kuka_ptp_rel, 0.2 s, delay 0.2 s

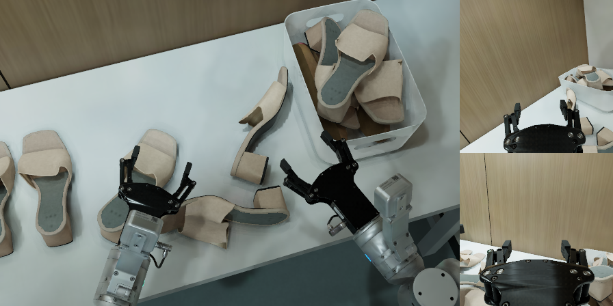R joints -1 20 -13 -103 18 4 4, 549 -142 254, 93 35 7, 35 -94 4, 71. L joints -16 23 29 -93 -18 2 -3, 587 74 263, 87 -50 5, -48 -85 -21, 71. Camera 198 76 1055, 43 -12 -89, -27 -96 0

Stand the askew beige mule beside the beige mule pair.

L: PTP_REL {A1 -7.35, A2 5.93, A3 9.35, A4 5.25, A5 -10.48, A6 2.86, A7 -3.33}
